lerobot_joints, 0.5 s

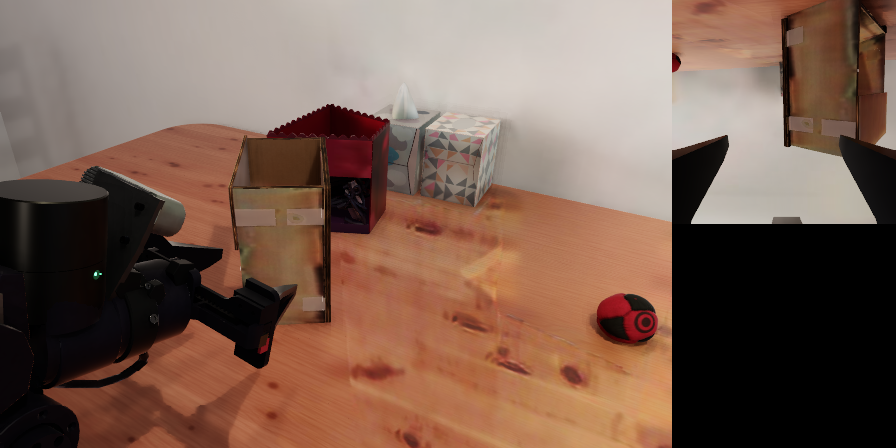R joints 3 0 1 -16 6 5, 231 -6 137, 96 -6 -28, 7 100 4, 88. Camera -57 -273 394, 75 46 -47, 52 -85 0
{"j1.pos": 2.7, "j2.pos": 0.1, "j3.pos": 0.8, "j4.pos": -16.4, "j5.pos": 5.8, "j6.pos": 4.9, "grip.pos": 100}

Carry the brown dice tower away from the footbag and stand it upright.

{"j1.pos": -11.1, "j2.pos": 31.1, "j3.pos": 22.7, "j4.pos": -20.3, "j5.pos": -14.9, "j6.pos": -8.7, "grip.pos": 83}
